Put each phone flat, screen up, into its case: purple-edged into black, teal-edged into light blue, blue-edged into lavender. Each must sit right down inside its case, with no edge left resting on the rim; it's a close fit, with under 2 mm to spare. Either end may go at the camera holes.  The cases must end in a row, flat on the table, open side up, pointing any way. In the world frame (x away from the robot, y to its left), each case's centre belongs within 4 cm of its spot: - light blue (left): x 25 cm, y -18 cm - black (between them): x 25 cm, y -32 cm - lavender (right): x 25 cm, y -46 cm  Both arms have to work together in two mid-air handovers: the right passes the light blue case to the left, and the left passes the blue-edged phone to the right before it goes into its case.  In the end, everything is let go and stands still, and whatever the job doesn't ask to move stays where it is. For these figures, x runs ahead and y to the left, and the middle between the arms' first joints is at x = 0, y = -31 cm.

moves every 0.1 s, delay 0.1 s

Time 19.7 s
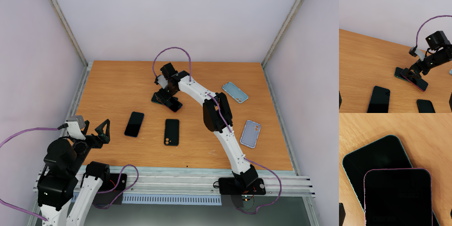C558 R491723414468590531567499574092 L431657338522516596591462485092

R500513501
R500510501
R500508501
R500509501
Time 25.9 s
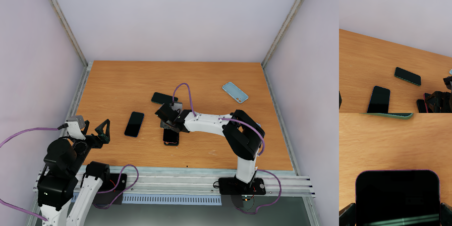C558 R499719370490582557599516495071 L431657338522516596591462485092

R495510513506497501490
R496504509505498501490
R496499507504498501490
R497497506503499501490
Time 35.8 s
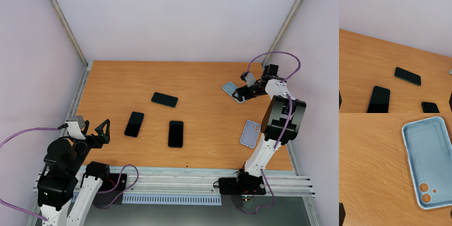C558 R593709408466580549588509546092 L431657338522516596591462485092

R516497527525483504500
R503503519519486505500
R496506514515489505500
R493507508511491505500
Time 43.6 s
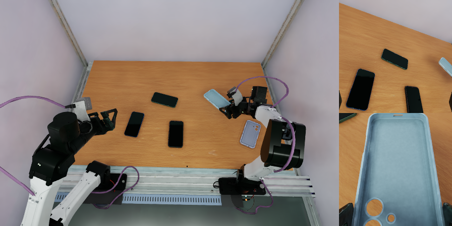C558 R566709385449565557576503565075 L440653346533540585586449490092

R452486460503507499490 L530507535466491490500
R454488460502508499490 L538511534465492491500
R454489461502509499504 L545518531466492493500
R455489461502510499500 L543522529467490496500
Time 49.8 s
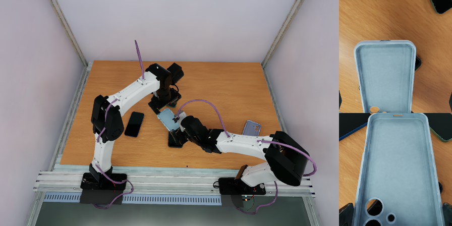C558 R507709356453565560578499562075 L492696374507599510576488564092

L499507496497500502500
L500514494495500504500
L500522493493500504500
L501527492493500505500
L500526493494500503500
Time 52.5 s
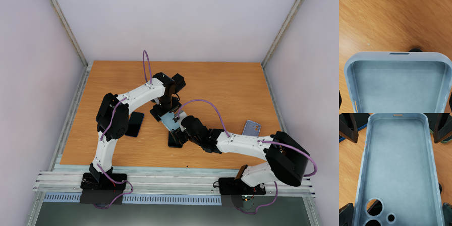C558 R507709356453564561578499562075 L491710371501600501577499564092

hold
hold
L500500500500500500475
L500500500500500500475
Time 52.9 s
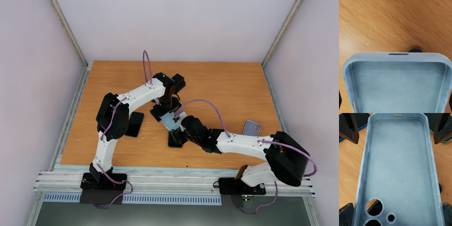C558 R507709356453564561578499562075 L491711371501600501577499564087

L500500500500500500485
L499500500500500500493
L499500500500500500493
L499500500500500500493
R500501500500500500518
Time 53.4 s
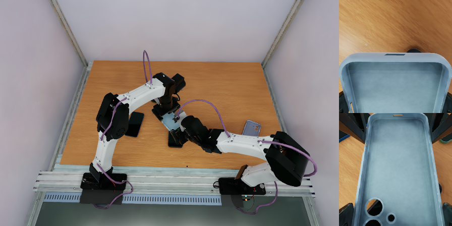C558 R507709356453564561578498562075 L492711371501600502577498564075

R500501500500500500518
R500501500499500500514
R501503499
R502503498
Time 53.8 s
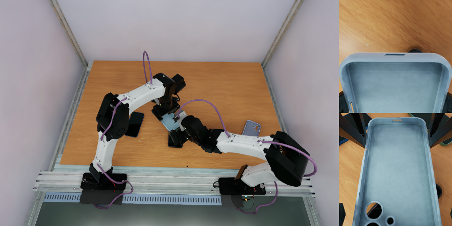C558 R506708356452563561578499562092 L491711371501600501577499564075

R501503498
R501503498
R501503498
R507496491
R513488484
R531480479496504498500 L498501500500504500490
R547479476492507497500 L495503500501507500490
R566495485484515494500 L488507499501515500490
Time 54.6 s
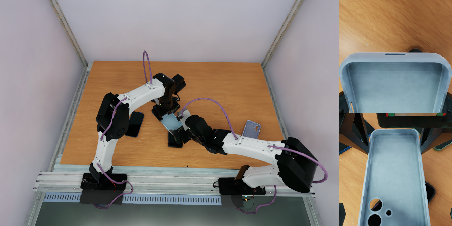C558 R510700354451560563579500561092 L491711371501600501577499564075

R579511498477521492500 L483510498501522500490
R587524508471525490500 L479508499502529499490
R585525507468525492500 L477503503504534497490
R580522503467523495500 L476502504505537496490
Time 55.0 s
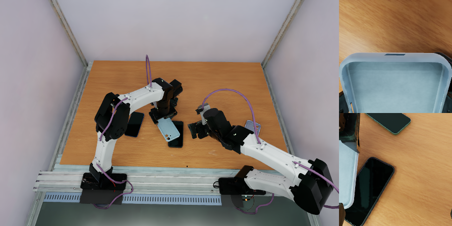C558 R533697357468569565591505540092 L486718368498600497587503548075

R576518500467522497500 L476504504506539496490
R573518499467521498500 L479511505506537497490
R570519498467519499500 L482517506506534497490
R569518498467518500500 L490523509506525497490
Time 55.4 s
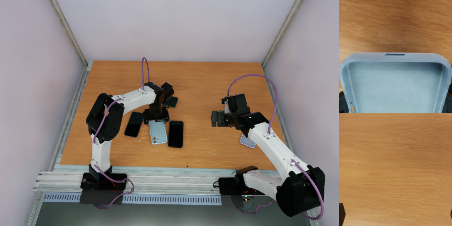C558 R560698363489584553599510506092 L477723367499600497598502518075

R568516499468519502500 L496526510506516497490
R566514500469519502500 L501520512506509497490
R564513499470520503500 L502517512505506498490
R555511496472517503500 L501512510504504499490
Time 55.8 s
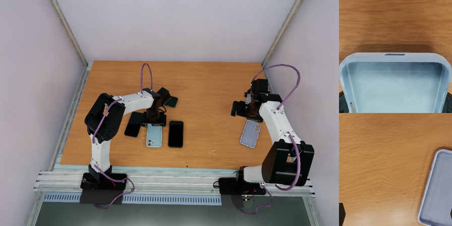C558 R585700368501595533597507476092 L476730367501600499600499503075

R547510494474516503500 L498510507502502500490
R533518490477512504500 L496507504
R524527487479509504500 L496505503
R513533484481506504500 L496505503
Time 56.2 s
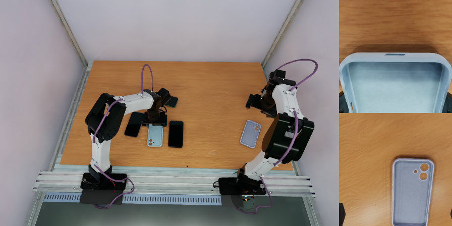C558 R603703373504599516591503458092 L477731369503600502600497502075

R507532484484505504500 L495505502
R501525486488503503500 L495505502
R499521487491502503500 L495505502
R497516488492502503500 L495505502
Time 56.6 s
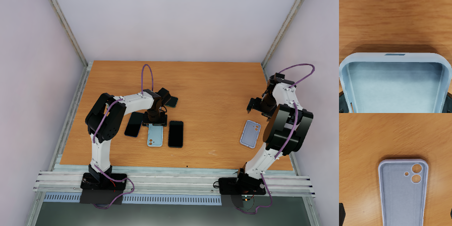C558 R606710372503600506589500455092 L477731369503600502600497502075

R496514487492502503500 L495505502
R495513486492502503500 L495505502
R495511485492502503500 L495505502
R495511485492502503500 L495505502
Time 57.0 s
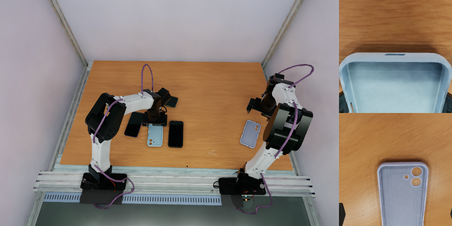C558 R606711372503600506589500455092 L477731369503600502600497501075

R495510485492502503500 L496503501
R495510485492502504500 L498501501
R494510485492502504500
R494510485492502504500
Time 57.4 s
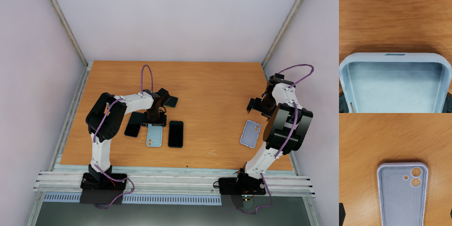C558 R606711372503600506589500455092 L476733369502600501600498501075

R494510485492501504500
R494510485492501504500
R494510485492501504500
R494510485492501504500
R494510485492502504500
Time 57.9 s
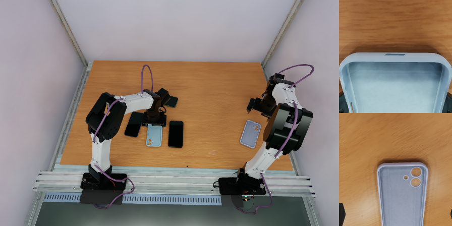C558 R606711372503600506589500454092 L475733369502600502600498501075

R494510486493501503500
R495507488494501503500
R495504489495501503500
R496503491496501502500
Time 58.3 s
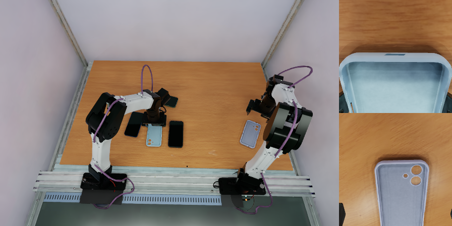C558 R606713371502600504589500454092 L475733369501600502600499501075

R496503491496501502500
R494511485496501502500 L500500500500500500518
R493520478496500502500 L500500500500500500518
R492531473496500502500 L500500500500500500514
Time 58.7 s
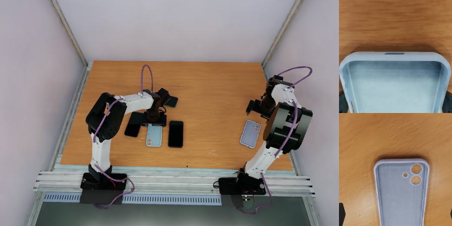C558 R605715369502600502589499454092 L475733369501600502600499501084

R494532476499499500500
R498527490503499499500 L500489500
R502523501505498498500 L500478500
R505514510506499498500 L499463500
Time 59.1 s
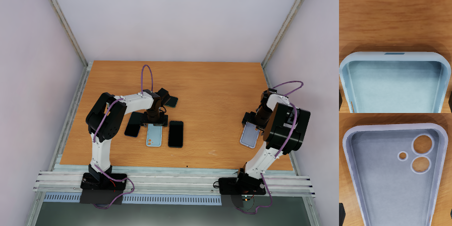C558 R602727360499600495589499454092 L475732369501600501600499501091

R505510510505499498500 L500450501503501499500
R503509507 L498441501504501499500
R501508502 L498450500504501499500
R500506499 L488453497510502499500
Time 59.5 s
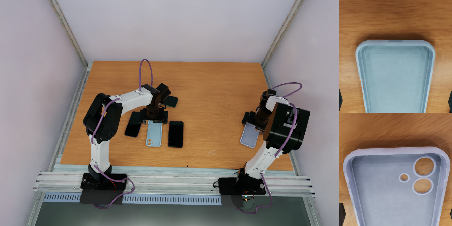C558 R604730364501600501589499454092 L475723370501600502600499501091

R499504497 L479458494516503499500
R499503496 L478465493515503499500
R498503495 L476469497520504498500
R499502496 L475478502524504497500
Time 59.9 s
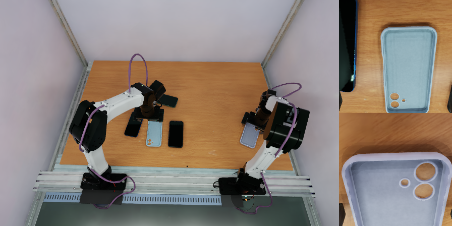C558 R604730364501600501589499454092 L470712368502599513600498498091

R499502497 L469487500527505498500
R499501498 L469484504530505497500
R499501498 L473480510533505496500
R499501498 L474480513534505496500
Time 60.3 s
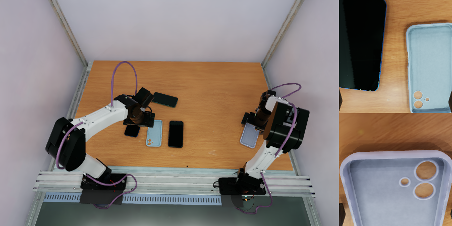C558 R604731364501600501589499454092 L460710364505594533600497493091

R499501498 L474482512533505496500
R499501498 L475482512533506497500
R500501498 L482490513528505497500
R500500498 L489497514524505498500
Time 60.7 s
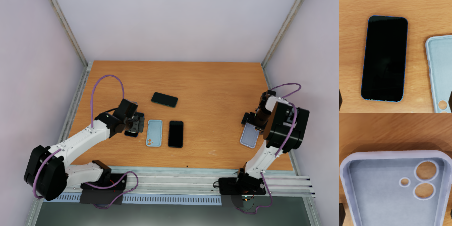C558 R604731363501600501589499454092 L450708364510582556599496488091

R500500498 L497499515517503498500
L500500514514503498500
L501497514513502497500
L500496512512501497500
